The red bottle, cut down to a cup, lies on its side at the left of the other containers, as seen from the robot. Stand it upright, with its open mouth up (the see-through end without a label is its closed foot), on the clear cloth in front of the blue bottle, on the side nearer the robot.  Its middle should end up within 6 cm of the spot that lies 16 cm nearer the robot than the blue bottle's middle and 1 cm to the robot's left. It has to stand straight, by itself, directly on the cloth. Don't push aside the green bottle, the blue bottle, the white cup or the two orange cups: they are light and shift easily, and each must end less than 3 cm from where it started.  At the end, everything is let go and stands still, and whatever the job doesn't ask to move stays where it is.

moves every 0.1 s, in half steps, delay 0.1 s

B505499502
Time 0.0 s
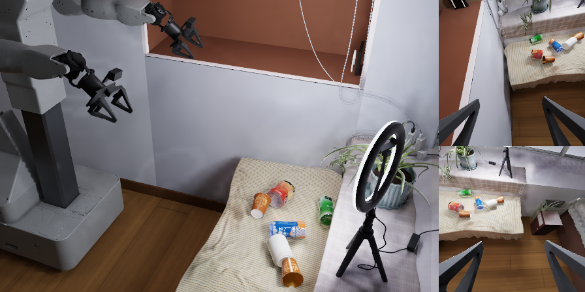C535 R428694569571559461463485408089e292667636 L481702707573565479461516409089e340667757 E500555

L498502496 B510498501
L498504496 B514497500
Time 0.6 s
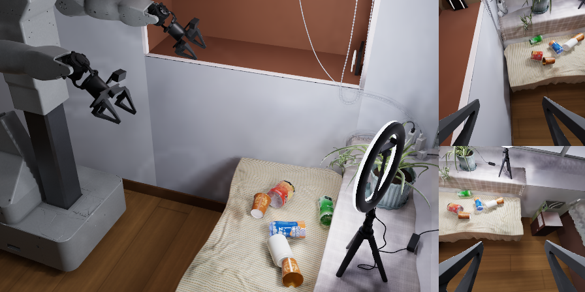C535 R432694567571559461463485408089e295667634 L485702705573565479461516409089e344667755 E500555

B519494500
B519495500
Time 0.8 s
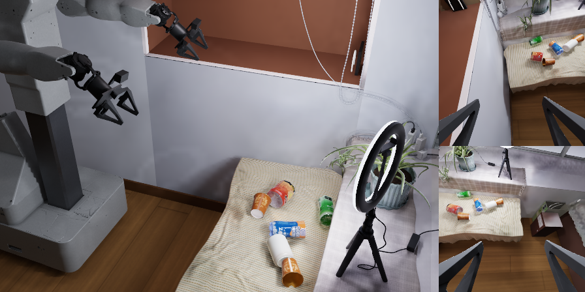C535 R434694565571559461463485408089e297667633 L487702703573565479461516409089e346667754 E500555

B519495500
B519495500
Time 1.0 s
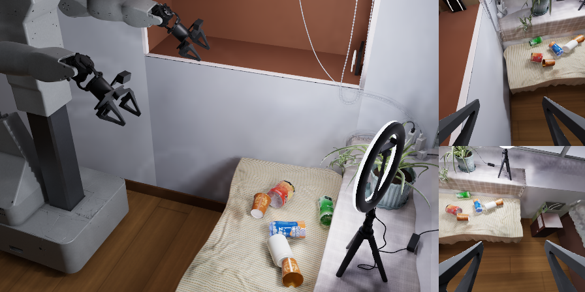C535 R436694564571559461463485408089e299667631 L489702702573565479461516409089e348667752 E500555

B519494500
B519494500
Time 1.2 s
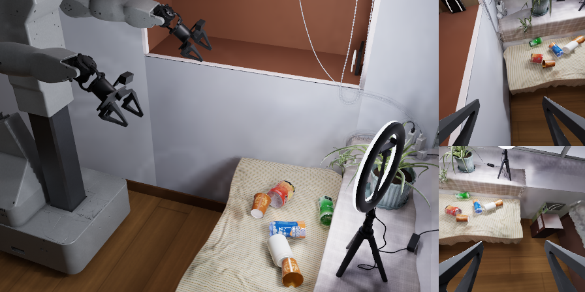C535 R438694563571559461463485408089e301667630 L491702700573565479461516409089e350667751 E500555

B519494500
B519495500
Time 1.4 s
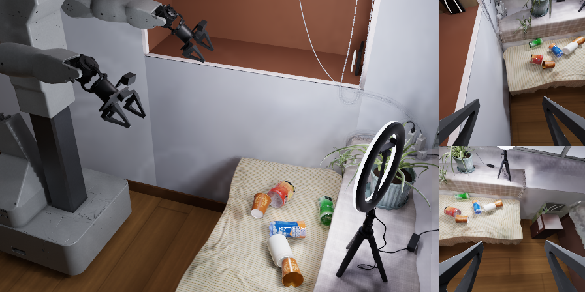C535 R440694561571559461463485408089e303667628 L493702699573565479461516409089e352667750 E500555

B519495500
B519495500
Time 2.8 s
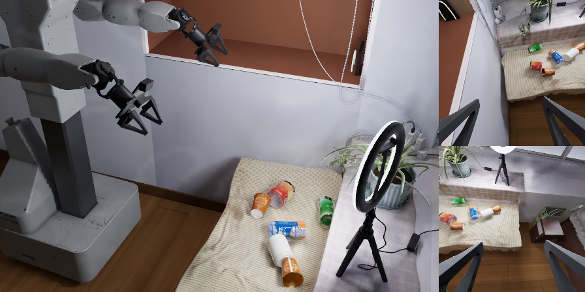C535 R454694551571559461463485408089e317667619 L507702689573565479461516409089e366667740 E500555

B519495500
B519495500
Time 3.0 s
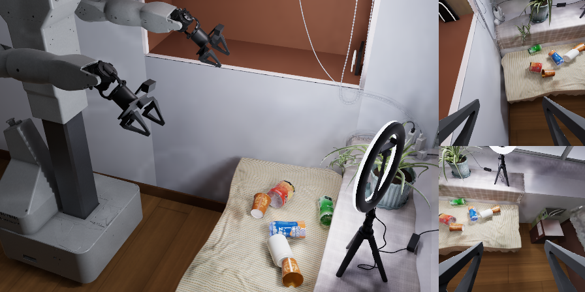C535 R456694550571559461463485408089e319667617 L509702688573565479461516409089e367667738 E500555

B519495500
B519494500
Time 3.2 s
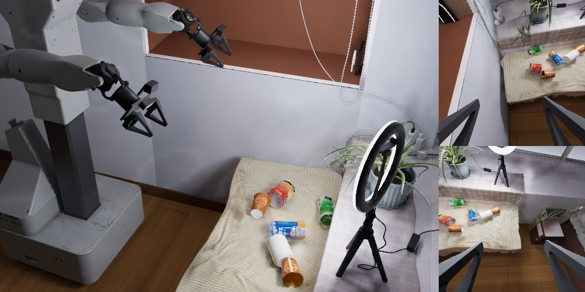C535 R458694549571559461463485408089e321667616 L511702686573565479461516409089e369667737 E500555

B519494500
B519494500
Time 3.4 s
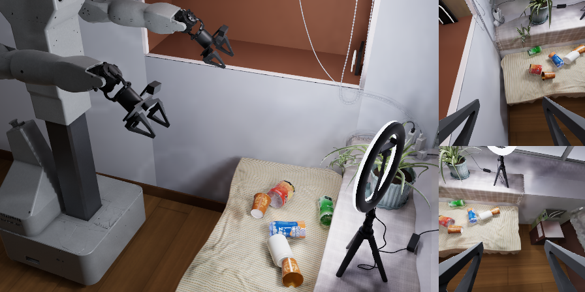C535 R460694547571559461463485408089e323667614 L513702685573565479461516409089e371667736 E500555

B519494500
B519495500
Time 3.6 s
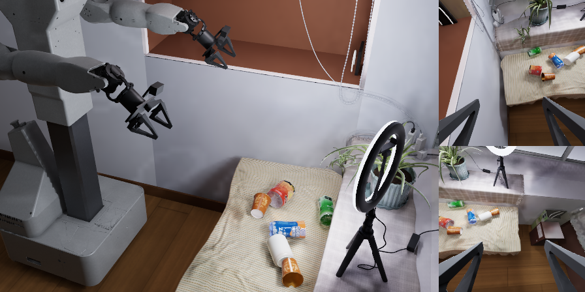C535 R462694546571559461463485408089e325667613 L515702683573565479461516409089e373667734 E500555

B519495500
B519495500
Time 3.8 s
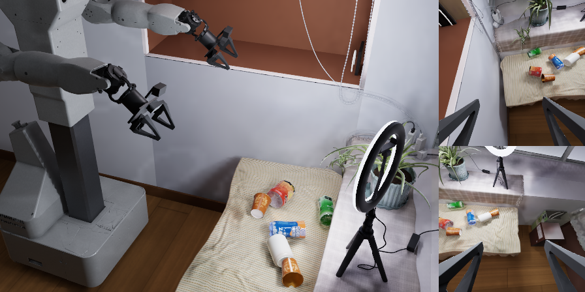C535 R464694544571559461463485408089e327667612 L517702682573565479461516409089e375667733 E500555

B519494500
B519494500
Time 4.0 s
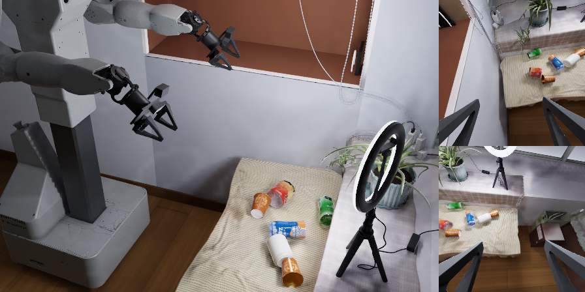C535 R466694543571559461463485408089e329667610 L519702681573565479461516409089e377667731 E500555

B519494500
B519494500
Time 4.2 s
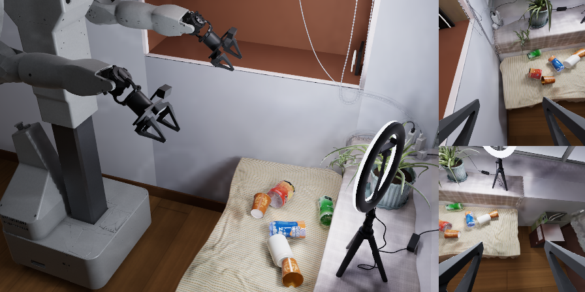C535 R468694542571559461463485408089e331667609 L521702679573565479461516409089e379667730 E500555

B519495500
B519495500
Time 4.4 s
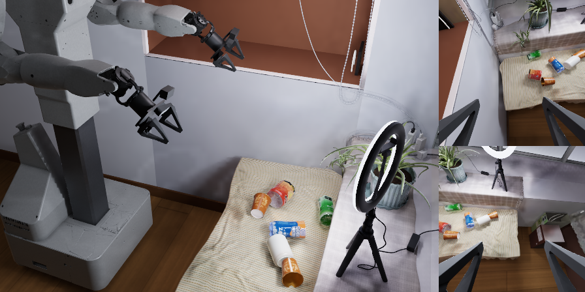C535 R469694540571559461463485408089e333667607 L523702678573565479461516409089e381667728 E500555

B519495500
B519494500
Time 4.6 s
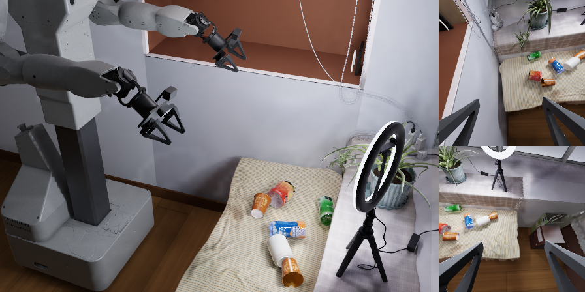C535 R471694539571559461463485408089e335667606 L525702676573565479461516409089e383667727 E500555

B519494500
B519494500
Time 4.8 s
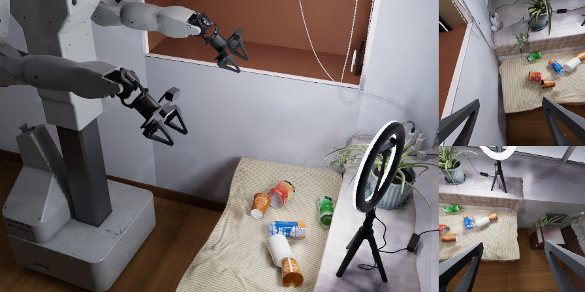C535 R473694537571559461463485408089e337667605 L527702675573565479461516409089e385667726 E500555

B519494500
B519495500
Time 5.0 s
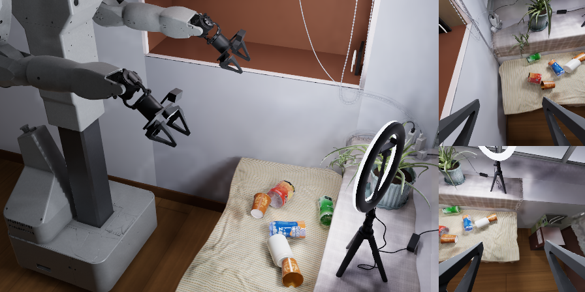C535 R475694536571559461463485408089e339667603 L528702674573565479461516409089e387667724 E500555

B519495500
B519495500
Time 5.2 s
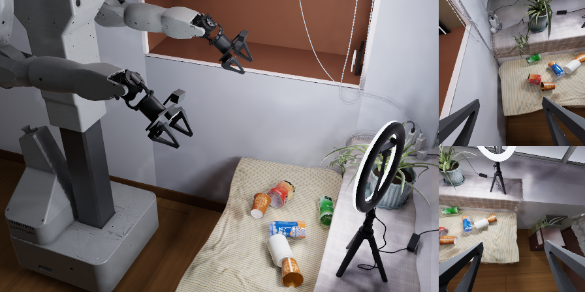C535 R477694535571559461463485408089e341667602 L530702672573565479461516409089e389667723 E500555

B519494500
B519494500
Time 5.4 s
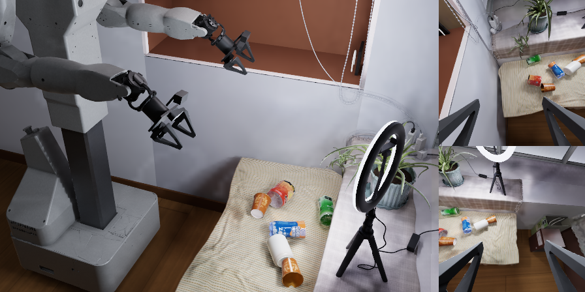C535 R479694533571559461463485408089e343667600 L532702671573565479461516409089e391667721 E500555

B519494500
B519494500
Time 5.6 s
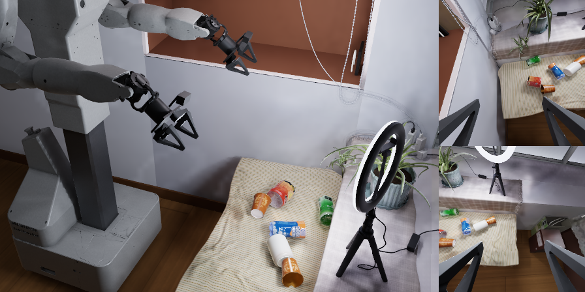C535 R481694532571559461463485408089e344667599 L534702669573565479461516409089e393667720 E500555

B519495500
B519495500
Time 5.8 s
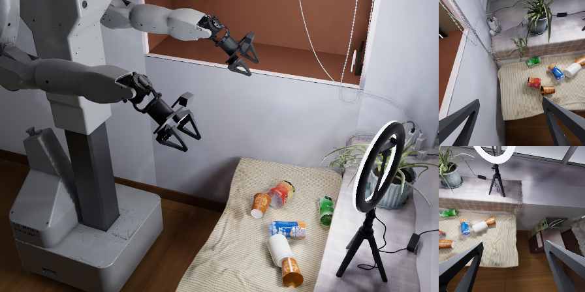C535 R483694530571559461463485408089e346667597 L536702668573565479461516409089e395667719 E500555

B519495500
B519494500
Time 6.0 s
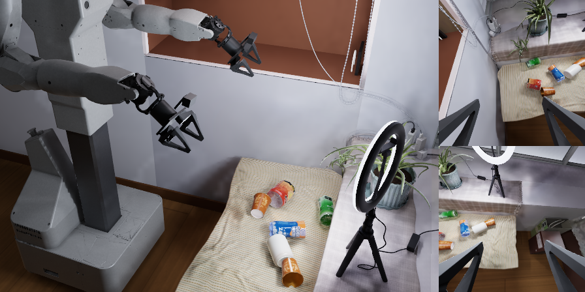C535 R485694529571559461463485408089e348667596 L538702667573565479461516409089e397667717 E500555

B519494500
B519494500
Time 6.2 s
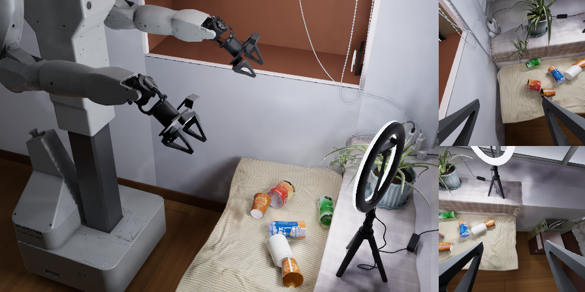C535 R487694528571559461463485408089e350667595 L540702665573565479461516409089e399667716 E500555

B519495500
B519495500
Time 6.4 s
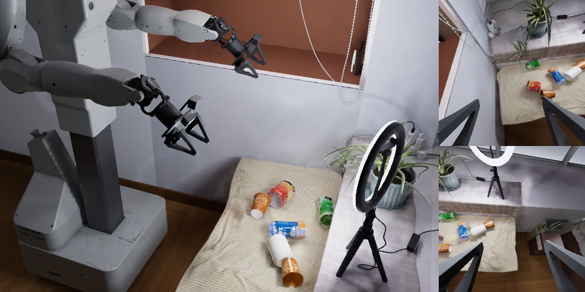C535 R489694526571559461463485408089e352667593 L542702664573565479461516409089e401667714 E500555

B519495500
B519494500
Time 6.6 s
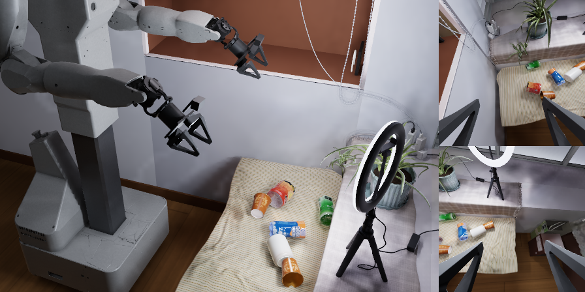C535 R491694525571559461463485408089e354667592 L544702662573565479461516409089e403667713 E500555

B519494500
B519494500
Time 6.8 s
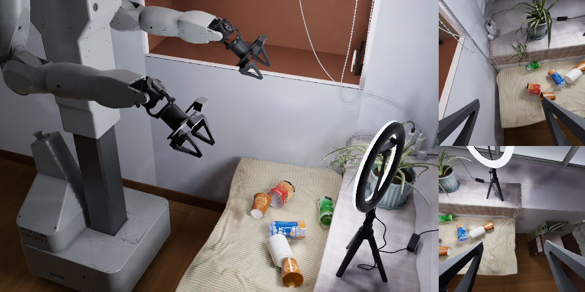C535 R493694523571559461463485408089e356667591 L546702661573565479461516409089e405667712 E500555

B519495500
B519495500
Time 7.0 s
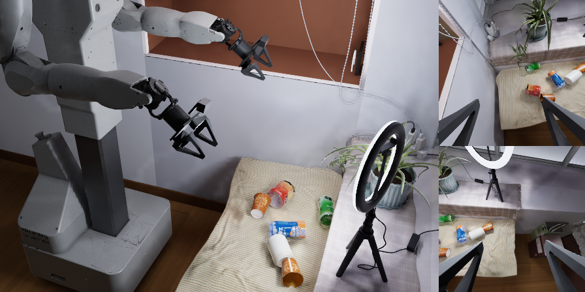C535 R495694522571559461463485408089e358667589 L548702660573565479461516409089e407667710 E500555

B519495500
B519494500
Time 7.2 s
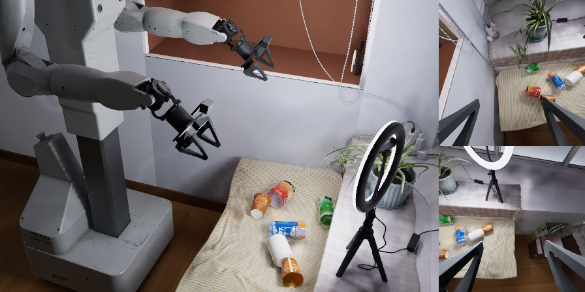C535 R497694521571559461463485408089e360667588 L550702658573565479461516409089e409667709 E500555

B519494500
B519494500
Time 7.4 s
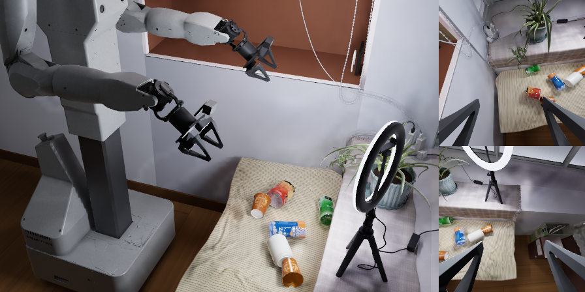C535 R499694519571559461463485408089e362667586 L552702657573565479461516409089e411667707 E500555

B519494500
B519495500
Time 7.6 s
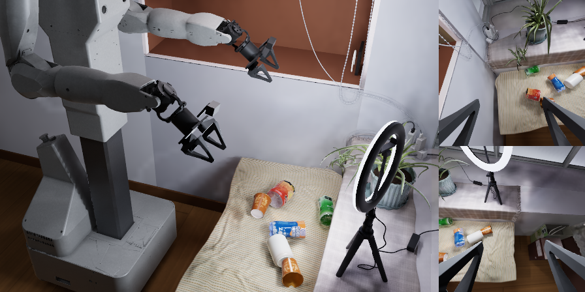C535 R501694518571559461463485408089e364667585 L554702655573565479461516409089e413667706 E500555

B519495500
B519495500
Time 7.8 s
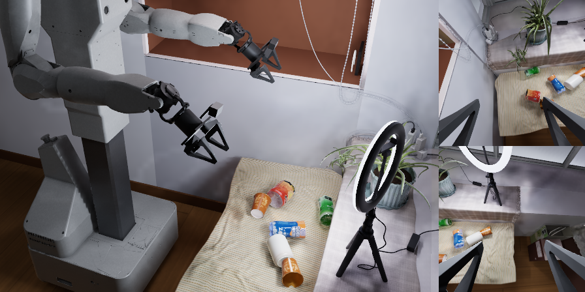C535 R503694516571559461463485408089e366667583 L556702654573565479461516409089e415667705 E500555

B519494500
B519494500
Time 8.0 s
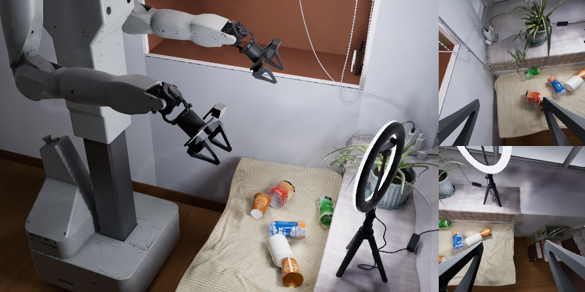C535 R505694515571559461463485408089e368667582 L558702653573565479461516409089e417667703 E500555

B519494500
B519494500
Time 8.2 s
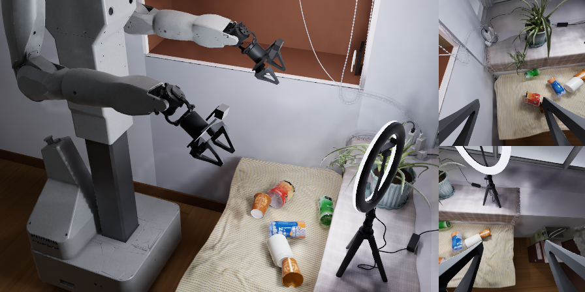C535 R507694513571559461463485408089e370667581 L560702651573565479461516409089e419667702 E500555

B519495500
B519495500
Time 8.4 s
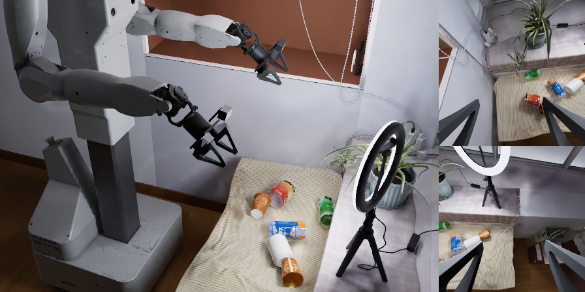C535 R509694512571559461463485408089e372667579 L562702650573565479461516409089e421667700 E500555

B519495500
B519494500
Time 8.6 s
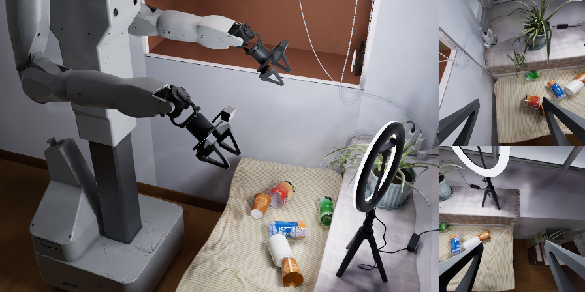C535 R511694511571559461463485408089e374667578 L564702648573565479461516409089e423667699 E500555

B519494500
B519494500
